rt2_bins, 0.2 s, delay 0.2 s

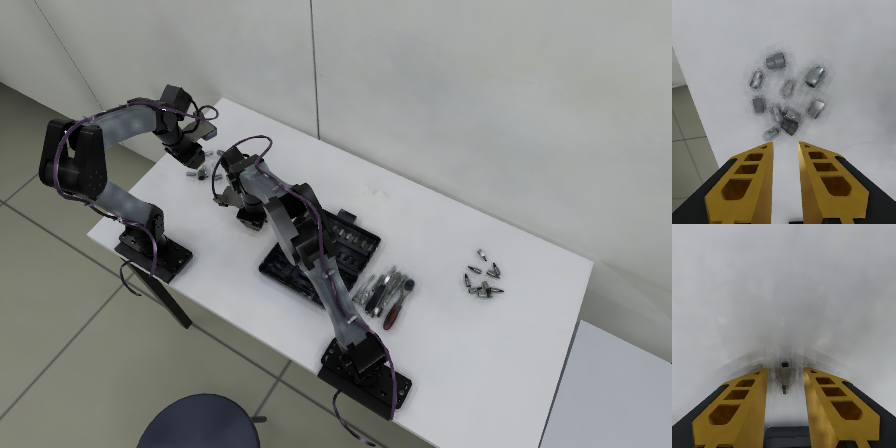R 209 133 14, 8 11 -99, 97 22 10, 31. L 245 366 77, 26 2 -97, -15 -99 -6, 19. Camera -239 -376 1035, 45 27 -85, 51 -86 0

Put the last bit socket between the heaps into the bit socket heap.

0 128 127 125 126 128 128 170 125 128 129 124 126 138 205
